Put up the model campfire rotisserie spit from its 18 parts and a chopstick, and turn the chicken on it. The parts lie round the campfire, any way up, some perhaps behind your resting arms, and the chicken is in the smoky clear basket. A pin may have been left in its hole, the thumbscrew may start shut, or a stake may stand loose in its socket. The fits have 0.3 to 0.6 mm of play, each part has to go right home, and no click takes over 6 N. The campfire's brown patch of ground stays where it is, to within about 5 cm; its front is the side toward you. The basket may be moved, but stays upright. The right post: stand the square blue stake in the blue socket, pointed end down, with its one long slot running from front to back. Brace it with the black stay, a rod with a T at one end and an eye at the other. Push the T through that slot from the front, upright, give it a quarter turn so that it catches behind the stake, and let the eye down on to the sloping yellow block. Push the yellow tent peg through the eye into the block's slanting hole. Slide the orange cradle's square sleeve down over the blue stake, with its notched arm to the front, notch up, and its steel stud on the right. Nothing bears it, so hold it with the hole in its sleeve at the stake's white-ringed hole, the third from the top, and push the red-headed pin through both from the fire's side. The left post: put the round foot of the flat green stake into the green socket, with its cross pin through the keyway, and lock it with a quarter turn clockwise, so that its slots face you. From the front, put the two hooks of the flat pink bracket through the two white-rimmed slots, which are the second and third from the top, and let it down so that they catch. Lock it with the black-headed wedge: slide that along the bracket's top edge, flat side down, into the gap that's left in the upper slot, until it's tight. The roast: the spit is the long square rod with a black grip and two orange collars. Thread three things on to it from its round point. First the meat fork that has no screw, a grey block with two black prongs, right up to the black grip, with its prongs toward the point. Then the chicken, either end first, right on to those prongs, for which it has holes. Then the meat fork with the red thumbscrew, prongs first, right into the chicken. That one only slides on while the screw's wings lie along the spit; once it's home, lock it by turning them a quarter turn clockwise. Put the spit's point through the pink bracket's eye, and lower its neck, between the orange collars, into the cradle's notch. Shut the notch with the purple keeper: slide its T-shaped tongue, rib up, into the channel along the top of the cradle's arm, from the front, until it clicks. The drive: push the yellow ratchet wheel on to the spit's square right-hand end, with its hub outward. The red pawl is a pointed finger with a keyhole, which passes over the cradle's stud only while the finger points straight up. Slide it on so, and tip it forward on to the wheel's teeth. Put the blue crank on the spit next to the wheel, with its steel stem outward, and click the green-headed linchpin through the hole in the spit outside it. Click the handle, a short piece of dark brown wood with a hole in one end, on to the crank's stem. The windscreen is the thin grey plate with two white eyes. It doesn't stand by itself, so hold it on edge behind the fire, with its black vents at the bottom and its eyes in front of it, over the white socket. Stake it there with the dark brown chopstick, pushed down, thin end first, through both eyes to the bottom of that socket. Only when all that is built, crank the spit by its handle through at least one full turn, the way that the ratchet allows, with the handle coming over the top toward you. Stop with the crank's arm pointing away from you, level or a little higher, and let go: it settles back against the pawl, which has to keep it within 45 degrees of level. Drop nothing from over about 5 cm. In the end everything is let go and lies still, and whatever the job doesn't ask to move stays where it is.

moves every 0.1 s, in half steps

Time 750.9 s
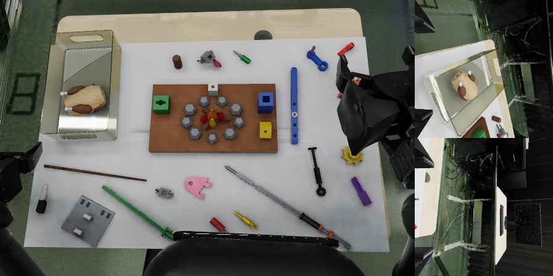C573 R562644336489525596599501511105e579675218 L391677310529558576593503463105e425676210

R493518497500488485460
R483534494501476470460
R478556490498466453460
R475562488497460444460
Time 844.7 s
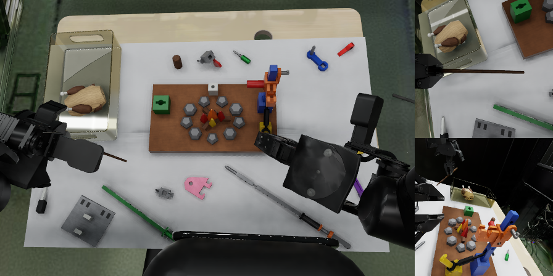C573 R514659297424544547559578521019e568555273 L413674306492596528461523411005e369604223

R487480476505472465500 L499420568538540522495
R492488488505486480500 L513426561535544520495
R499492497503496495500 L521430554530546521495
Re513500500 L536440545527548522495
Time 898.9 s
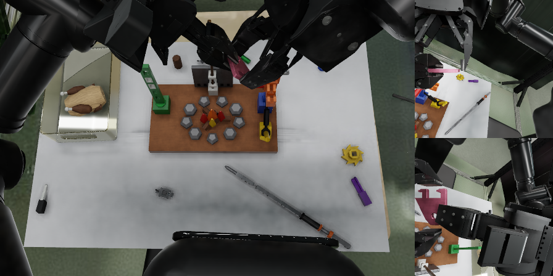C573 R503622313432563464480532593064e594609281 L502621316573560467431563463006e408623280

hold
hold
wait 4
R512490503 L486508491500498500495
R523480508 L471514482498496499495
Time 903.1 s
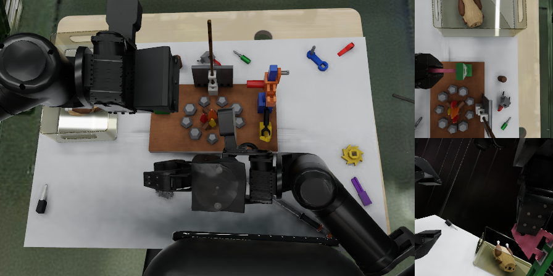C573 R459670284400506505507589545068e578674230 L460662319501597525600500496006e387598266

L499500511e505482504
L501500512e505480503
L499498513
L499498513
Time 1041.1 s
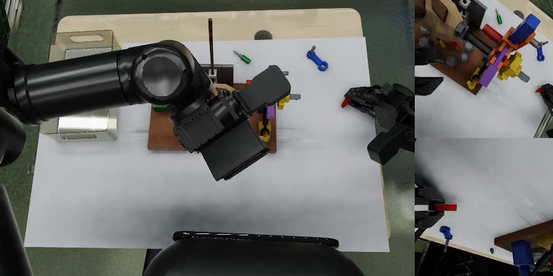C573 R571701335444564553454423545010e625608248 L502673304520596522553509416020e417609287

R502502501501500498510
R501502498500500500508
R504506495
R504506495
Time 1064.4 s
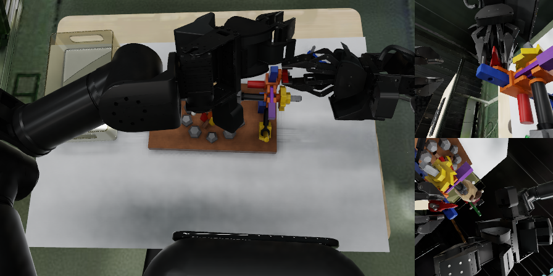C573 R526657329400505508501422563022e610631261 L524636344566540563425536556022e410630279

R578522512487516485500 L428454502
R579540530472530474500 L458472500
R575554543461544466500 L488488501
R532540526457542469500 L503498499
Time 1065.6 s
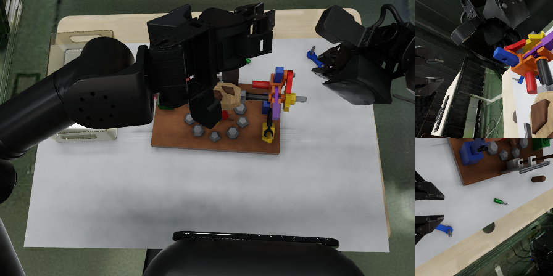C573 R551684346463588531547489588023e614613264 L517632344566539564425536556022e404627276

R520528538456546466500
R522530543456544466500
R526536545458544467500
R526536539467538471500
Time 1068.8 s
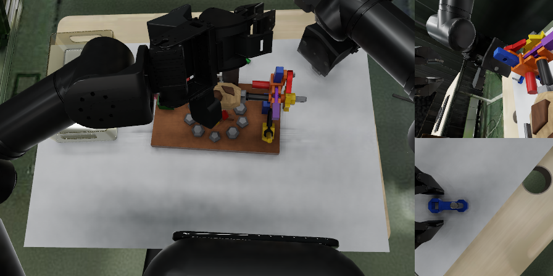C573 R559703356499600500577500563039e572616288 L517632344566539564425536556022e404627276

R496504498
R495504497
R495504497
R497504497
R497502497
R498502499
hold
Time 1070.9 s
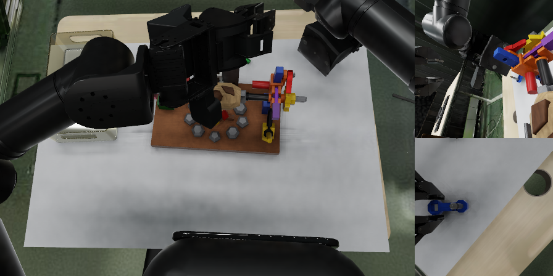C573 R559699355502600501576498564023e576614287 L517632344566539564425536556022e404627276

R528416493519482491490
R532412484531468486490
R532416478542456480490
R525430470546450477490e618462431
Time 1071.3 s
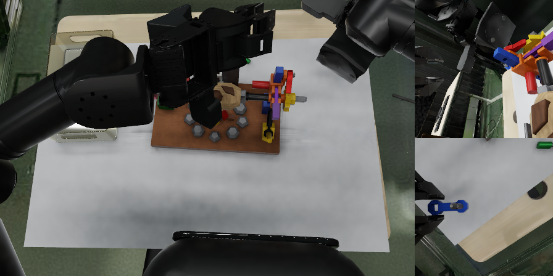C573 R567684352511596527557472577023e598608278 L517632344566539564425536556022e404627276

R521440470549448476490e599460429
R514450469548448474490
R514458469548450472490
R504466469548448474490
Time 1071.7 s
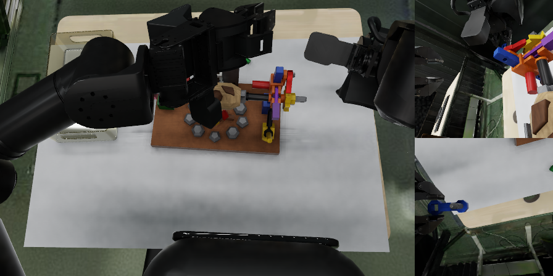C573 R570673349512576564519435574023e615602264 L517632344566539564425536556022e404628276

R504470467546448473490
R503476466546450473490 L515514472506496496500
R500480467546450473490 L531528444513490491500
R501486465546452473490 L549552408518488489500
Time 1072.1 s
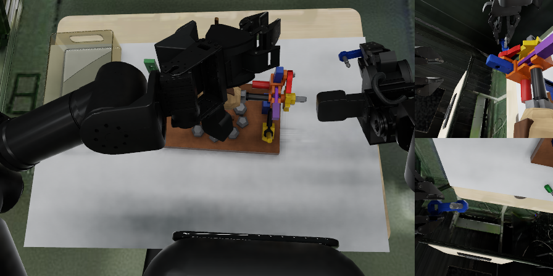C573 R569666344496546589480413545023e625601249 L520634339563530572423534554022e405634273

R503488466546452473490 L554556397522486486500
R502494468543452474490 L551552405517492488500
R506494472544454472490 L541548420511494490500
R505494476546456473490 L519526458504496495500
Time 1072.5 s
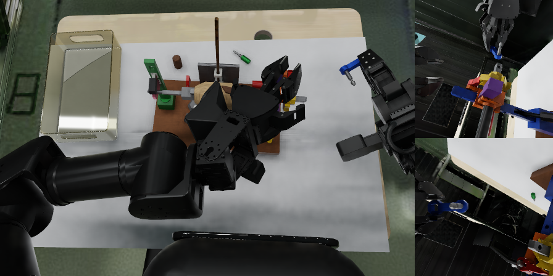C573 R567662338467517593453411500023e630603237 L529642323559516579421533552022e411649267

R502494477548456474490 L509518480
R498496477546454473490 Le503508495
R493500477546454473490e498512510 Le503508495
R487502476547454471490e491510529
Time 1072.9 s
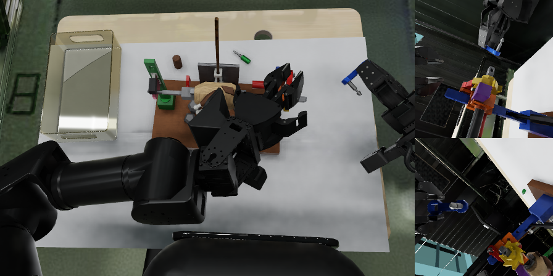C573 R564660333438495578446430453023e630605237 L529643322559516579421533552022e412651266

R484502477547454471490
R480502477548452472490
R475504477548452472490
R465510475548452472490
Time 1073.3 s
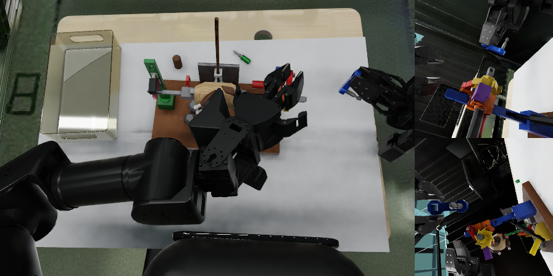C573 R559660327413487548459464416023e626606248 L529643322559516579421533552022e412651266

R460512473548450472490
R448518469548452474490
R438522471545456474490
R432522475533466482490
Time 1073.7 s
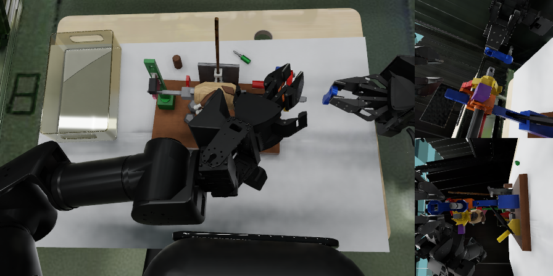C573 R548663321401495513487500401023e618610259 L529643322559516579421533552022e412651266

R434518485521478488490e471516535
R448510494511490494490e482512520
R462502500504496500490
R482500501
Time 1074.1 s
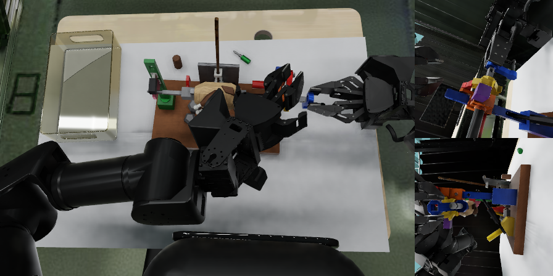C573 R539666319400498506494507400023e614612264 L529643322559516579421533552022e412651266

R493498501
hold
R499496502
R499496502
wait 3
R502498496501502498490
R504498495
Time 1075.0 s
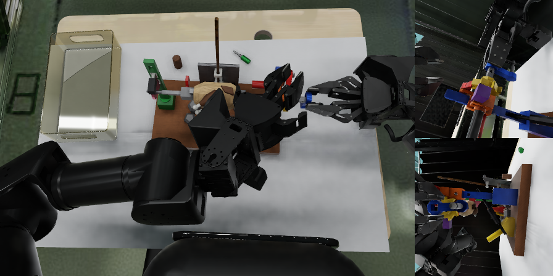C573 R538665319400498506494508400023e614611264 L529643322559516579421533552022e412651266

R508498493501504498490
R508500493
R506500496
R503500499
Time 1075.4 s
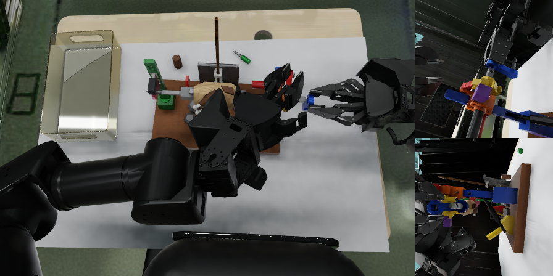C573 R539665318400499507493508401023e615610263 L529643322559516579421533552022e412651266

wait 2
R500498500496502498490
R499498502494502499490
R495500502
R491500500
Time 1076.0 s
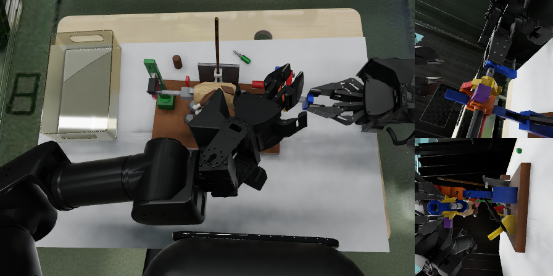C573 R539665318400499508492506401023e616610263 L529643322559516579421533552022e412651266

R487500499
R487500499
R489502499
R487500500
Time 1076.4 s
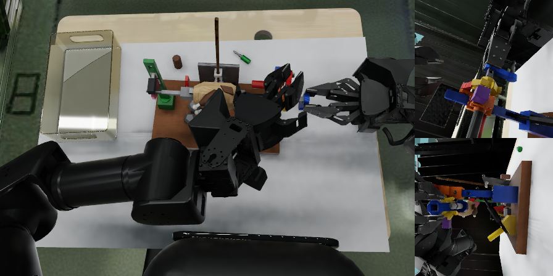C573 R537665318400500509491506401023e615610264 L529643322559516579421533552022e412651266

R491500500
R496500498
hold
hold
R489500499
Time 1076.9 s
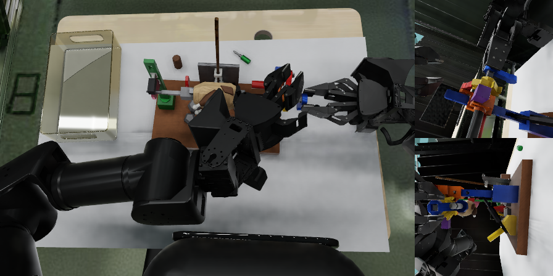C573 R536665318400500509491506401023e615610264 L529643322559516579421533552022e412651266

R480500500
R476500500
R476500500
R482500501
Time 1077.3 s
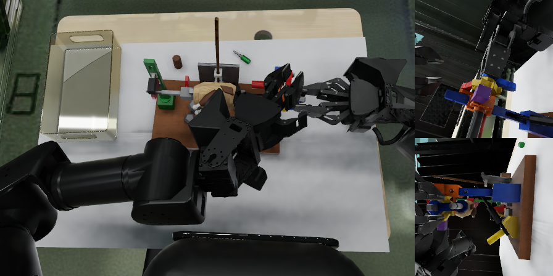C573 R532665319400500509491506401023e613609266 L529643322559516579421533552022e412651266

R489500499
R492500498
R492500498
R496500498
R501500498
hold
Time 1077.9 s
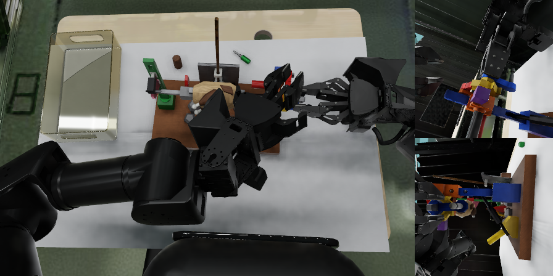C573 R532665319400499509491506401023e613609266 L529643322559516579421533552022e412651266

hold
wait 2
R498500499500498500514
R498500499500498500514
R500500500500500500513
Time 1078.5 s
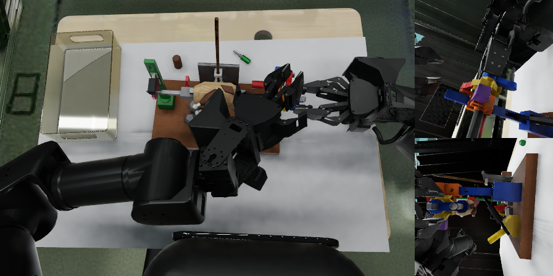C573 R532665318400499507493506400033e613609266 L529643322559516579421533552022e412651266

hold
hold
hold
hold
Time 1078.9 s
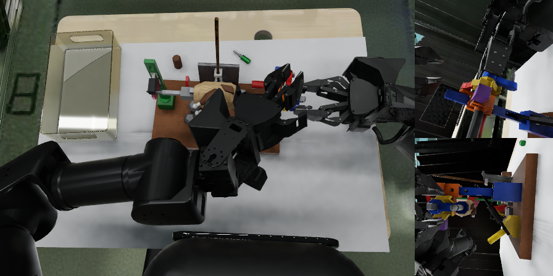C573 R532665318400499508492506400036e613609266 L529643322559516579421533552022e412651266

hold
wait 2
R520500500
R537500502500502500500
R549496523501508498500
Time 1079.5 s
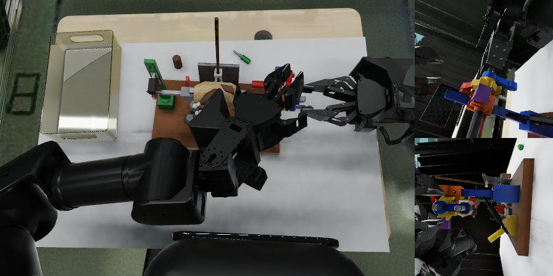C573 R537665319400500509491505401036e614609264 L529643322559516579421533552022e412651266

R549494536502510496500
R535484578502516492500
R518476610501522489500
R497470631500522487500
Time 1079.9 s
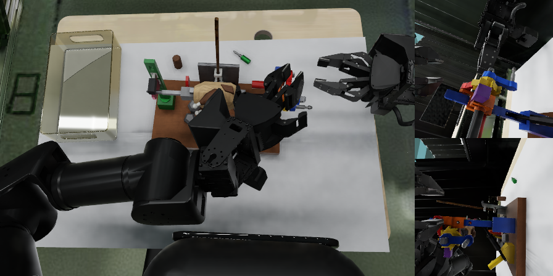C573 R543663336403506522478505403036e613606266 L529643322559516579421533552022e412651266

R486474635495522482500
R466488630489518475500
R449500620484514468500e441462552
R427530587479506455500e423454557
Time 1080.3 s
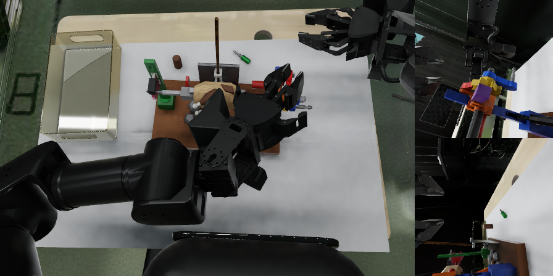C573 R536665360410529532466499406036e602600275 L529643322559516579421533552022e412651266

R414548562476500447500
R416568525473492439500
R424576502476490434500
R443574485483488433500
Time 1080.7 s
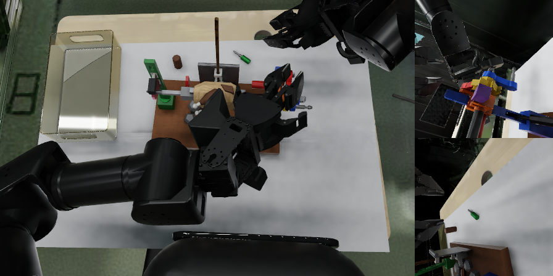C573 R522680364431570520468496405036e581591286 L529643322559516579421533552022e412651266

R455566477488486435500
R470556484493490453500
R474548490497494468500e444522512
R484542497498498481500e479534508
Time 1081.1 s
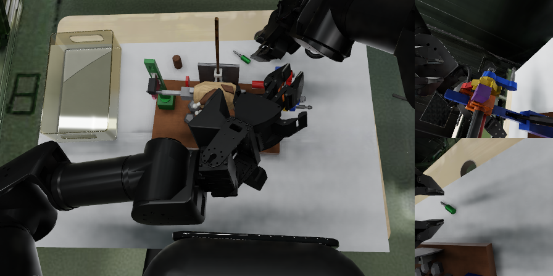C573 R517692361456589513473501404036e565590289 L529643322559516579421533552022e412651266

R477530498
R483516499
R493508497
R496500500
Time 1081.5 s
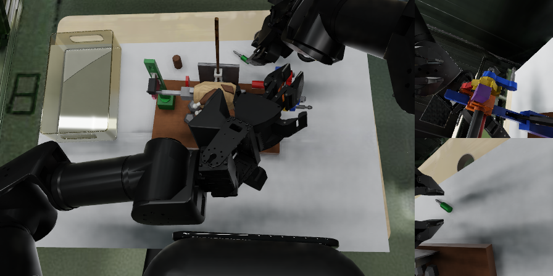C573 R515695361457589512473500404036e563594290 L529643322559516579421533552022e412651266

R496498500
R496500500
R496500500
R494500499
R495500497
R495500497
R496500498
R496500498
R496500498
R496500498
R488512501
R479522502500496500500
R475532502
R479534503e492546503
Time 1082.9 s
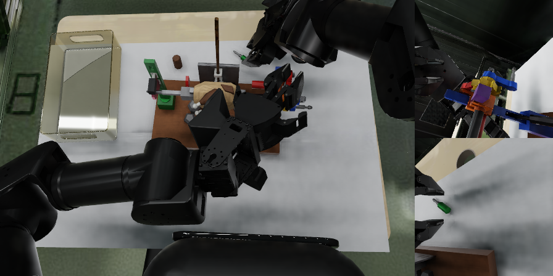C573 R513698361457589512475501403036e561597290 L529643322559516579421533552022e412651266

R484528501e502542501
R485520500
R491510500
R496504498
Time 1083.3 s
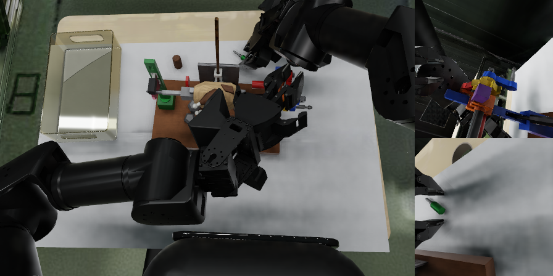C573 R511702362457589512475501403036e561603291 L529643322559516579421533552022e412651266

R495500497
R496500498
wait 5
R498500499499500502464
R498500499499500502464
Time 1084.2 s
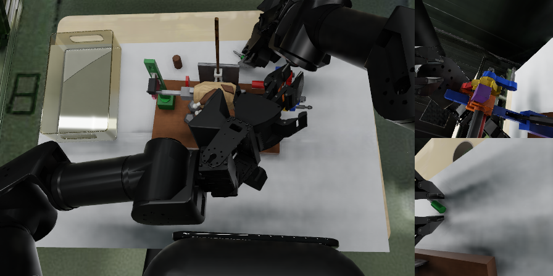C573 R510702362456589512475500403018e561603291 L529643322559516579421533552022e412651266

R500500500500500500476
R502500501500500500490
R502500501500500500490
R502500501500500500490
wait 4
R507482499
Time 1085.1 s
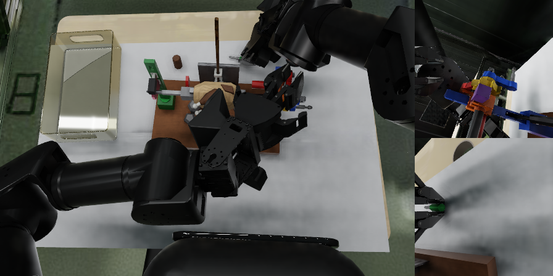C573 R510702361456589511475500403011e562602291 L529643322559516579421533552022e412651266

R512462497
R528438497499502502490
R539424496
R566412491497506507490e584442480
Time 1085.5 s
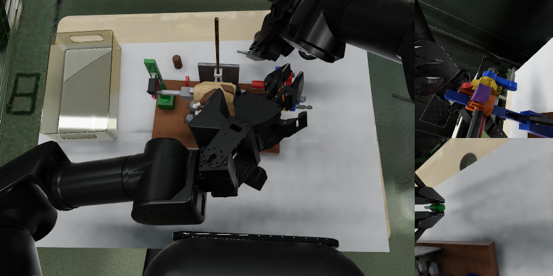C573 R516691360455589510475498403011e569594289 L529643322559516579421533552022e412651266

R585406484495510511490e602442470
R593402479489516519490
R589402470485516524490
R593404466482524529490
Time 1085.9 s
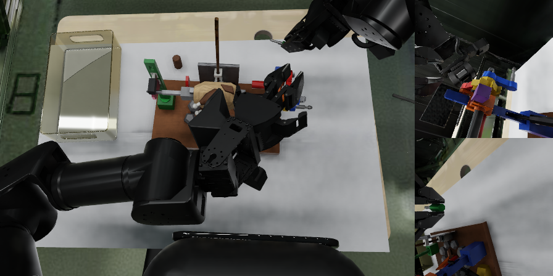C573 R534673354444582507466484407011e589584281 L529643322559516579421533552022e412651266

R594408460480528533490
R591412452475532539490
R583416448471536544490
R572430445467538547490
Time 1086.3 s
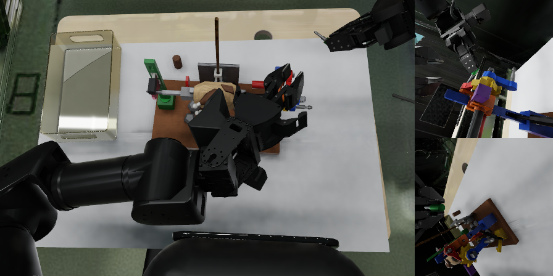C573 R551656344424564508454455423011e609582267 L529643322559516579421533552022e412651266

R560440442466538550490
R546458440466538550490
R535468439466540550490
R517484435466540550490
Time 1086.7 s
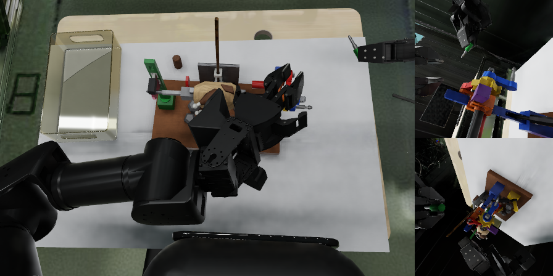C573 R560648332409536519459423452011e622588251 L529643322559516579421533552022e412651266

R507494433466538550490
R490512422466536550490
R474526418464536549490e540578391
R453548412466532546490
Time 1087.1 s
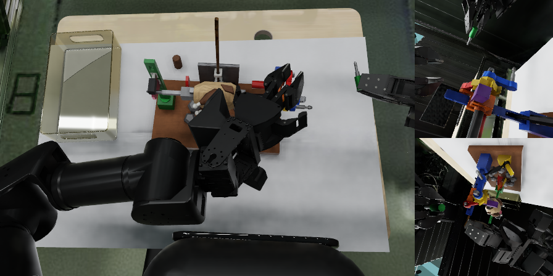C573 R557651318409511539481404481011e631601233 L529643322559516579421533552022e412651266

R437558412472530542490
R423570418477522531490
R416574428480514524490
R424552458487506514490
